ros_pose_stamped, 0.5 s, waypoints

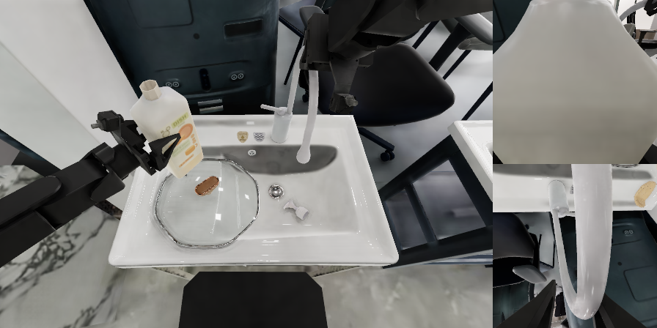R 584 -94 314, 55 21 -81, -13 98 17, 34. L 524 200 198, 77 -63 -7, -64 -77 1, 60. Base. Camera 217 26 568, 51 0 -86, 0 -100 0
right_pose: {position: {x: 0.5837, y: -0.0943, z: 0.3141}, orientation: {x: -0.035, y: 0.950, z: 0.102, w: 0.294}}
right_gripper: {position: 0.0344}
left_pose: {position: {x: 0.5238, y: 0.1999, z: 0.1979}, orientation: {x: 0.690, y: -0.245, z: 0.640, w: 0.233}}
left_gripper: {position: 0.0604}
base: {forward: 0.0000, left: 0.0000, turn_left: 0.000}

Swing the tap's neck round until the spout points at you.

right_pose: {position: {x: 0.5678, y: -0.1064, z: 0.3359}, orientation: {x: -0.030, y: 0.951, z: 0.095, w: 0.293}}
right_gripper: {position: 0.0504}
left_pose: {position: {x: 0.5569, y: 0.1839, z: 0.1962}, orientation: {x: 0.689, y: -0.252, z: 0.638, w: 0.235}}
left_gripper: {position: 0.0195}
base: {forward: 0.0000, left: 0.0000, turn_left: 0.004}
